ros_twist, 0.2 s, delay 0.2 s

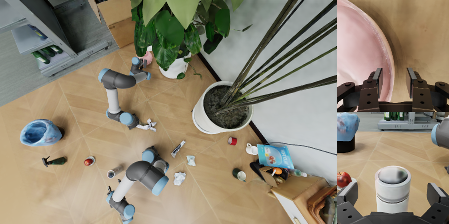R -343 -240 247, -4 97 -25, 100 5 0, 85. L 438 735 40, 26 31 -91, -58 -71 -40, 30. Camera 222 -190 1437, 12 19 -97, 85 -53 0

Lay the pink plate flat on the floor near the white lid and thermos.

right_twist: {linear: {x: 0.000, y: 0.000, z: 0.000}, angular: {x: 0.00, y: 0.00, z: 0.00}}
right_gripper: {position: 0.085}
left_twist: {linear: {x: 0.000, y: 0.003, z: 0.003}, angular: {x: 0.00, y: 0.00, z: 0.00}}
left_gripper: {position: 0.030}
